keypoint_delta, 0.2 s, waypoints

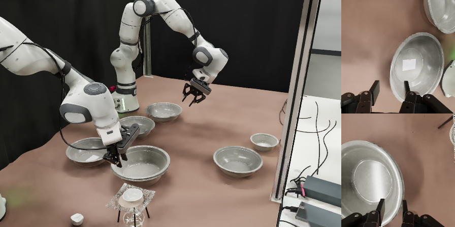R -189 705 1058, 14 96 25, -47 29 -84, 31. L 94 740 1710, -54 84 9, -82 -54 17, 45. Camera 860, 0 43 90, 100 0 0

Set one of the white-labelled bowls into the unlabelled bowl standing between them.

R500500500 L505507500504501503496497504
